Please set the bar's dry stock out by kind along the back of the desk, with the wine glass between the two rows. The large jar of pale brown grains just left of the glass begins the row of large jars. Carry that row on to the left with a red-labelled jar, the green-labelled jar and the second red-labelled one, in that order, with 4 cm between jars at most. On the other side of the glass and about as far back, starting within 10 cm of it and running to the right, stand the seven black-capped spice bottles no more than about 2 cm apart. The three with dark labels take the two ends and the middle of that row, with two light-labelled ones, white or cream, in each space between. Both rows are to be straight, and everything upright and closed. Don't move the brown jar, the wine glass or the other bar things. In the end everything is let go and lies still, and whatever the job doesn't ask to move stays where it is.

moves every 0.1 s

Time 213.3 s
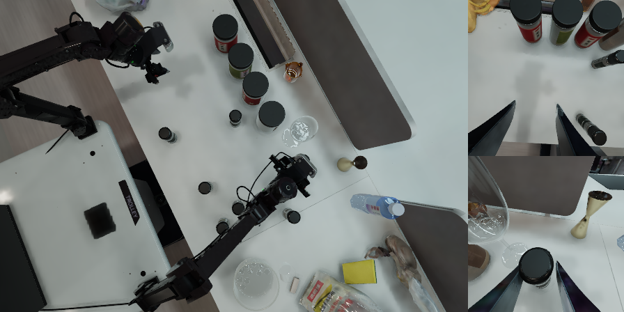C584 R557715269565547560567502426036 L447691343542588522545500411060

R502491503502500497490
R501494502
R500496501
R500498501
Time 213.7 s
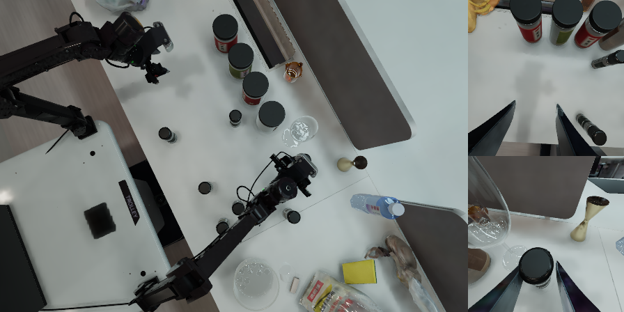C584 R558714270566545560567502426036 L447691343542588522545500411060

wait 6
R501504500
R501509500
R501511500
R500514499
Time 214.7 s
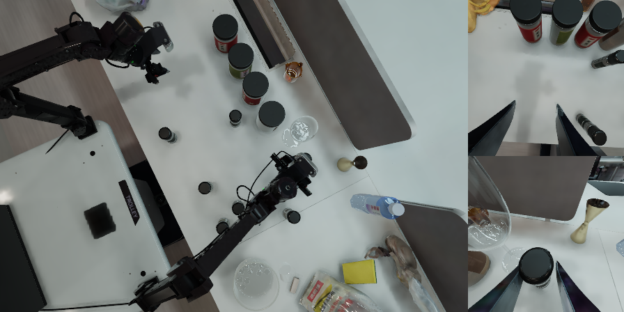C584 R558714271566544561567502426036 L447691343542588522545500411060

R499512498
R499509498
R500506499
R500506499
